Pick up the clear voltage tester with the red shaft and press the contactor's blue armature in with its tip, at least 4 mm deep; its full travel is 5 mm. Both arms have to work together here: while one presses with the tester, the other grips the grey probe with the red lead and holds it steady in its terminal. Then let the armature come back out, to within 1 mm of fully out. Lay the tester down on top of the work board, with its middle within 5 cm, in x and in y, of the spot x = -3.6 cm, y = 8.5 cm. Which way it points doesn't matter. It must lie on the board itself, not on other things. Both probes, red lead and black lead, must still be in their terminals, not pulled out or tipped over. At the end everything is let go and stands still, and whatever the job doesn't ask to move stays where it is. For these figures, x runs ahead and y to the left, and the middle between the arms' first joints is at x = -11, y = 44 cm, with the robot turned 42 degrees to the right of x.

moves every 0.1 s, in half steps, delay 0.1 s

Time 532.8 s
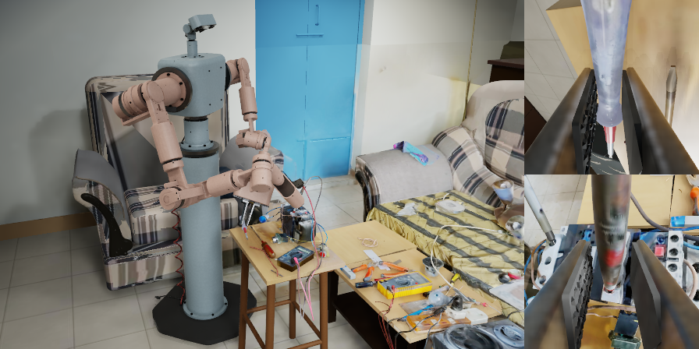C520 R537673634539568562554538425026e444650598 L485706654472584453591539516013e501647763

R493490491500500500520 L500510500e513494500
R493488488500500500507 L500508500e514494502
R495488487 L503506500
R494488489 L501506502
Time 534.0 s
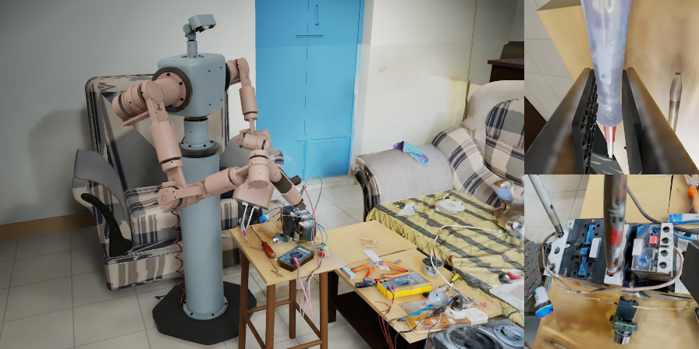C520 R534668630538568563555538425081e444649594 L485708653472583452591539515013e502647763

R498496494
R499496496
R498496497
R498496497 L500502500
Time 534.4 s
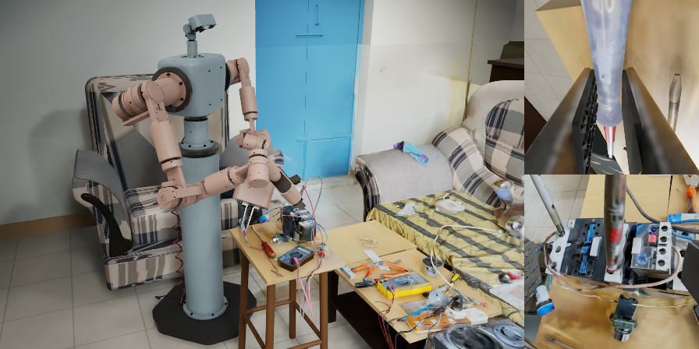C520 R533667629538568563555538425081e444648594 L485708653472583452591539515013e502647763

R499496496
R499498496
R498496497
R498496497
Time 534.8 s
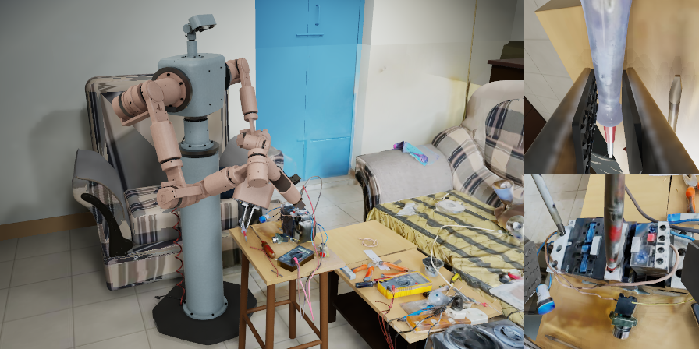C520 R533667628538568563555538425081e444648593 L485708653472583452591539515013e502647763

R499496496 L500502500
R499496496
R498496497
hold
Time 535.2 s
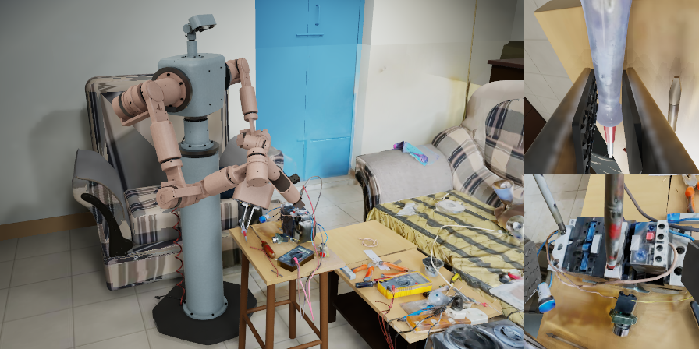C520 R533666628538568563555538425081e444648593 L485708653472583452591539515013e502647763

hold
hold
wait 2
L500500500502500499514
L500500500502500499510
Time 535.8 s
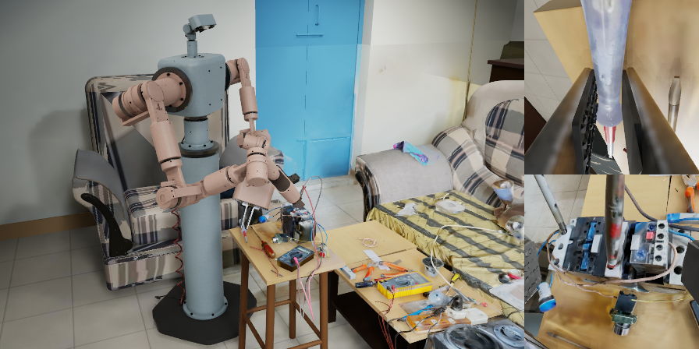C520 R532666628538568563555538425081e444648593 L485709653472583452591539515016e502647763

hold
hold
hold
hold
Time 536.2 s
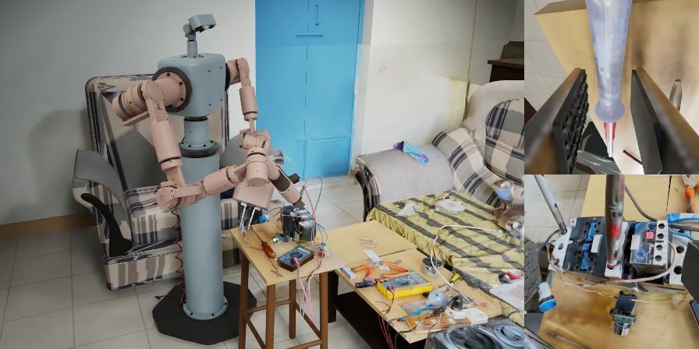C520 R532666628538568563555538425081e444648593 L485709653472584453591539515023e502647763

hold
L501488502500500500511
L501478504500500500511
L502472506
L504470505
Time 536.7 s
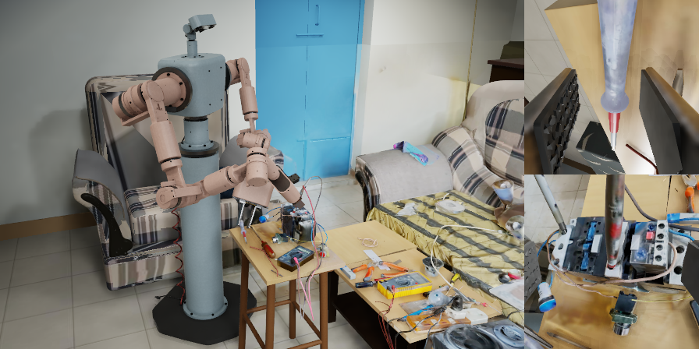C520 R532666628538568563555538425081e444648593 L485706654472584453591539515033e502647762

L504480502
L501482502500500500540
L501476504500500500540
L504472505500500500524
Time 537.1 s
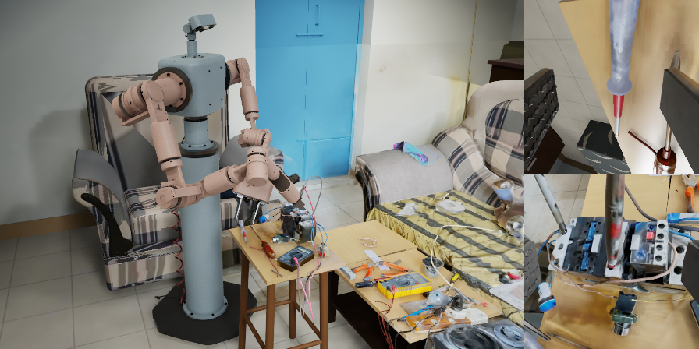C520 R532666628538568563555538425081e444648593 L485701654473584453591538515065e504646762

L504472505500500500509
L502470503
L502472503
L502484503
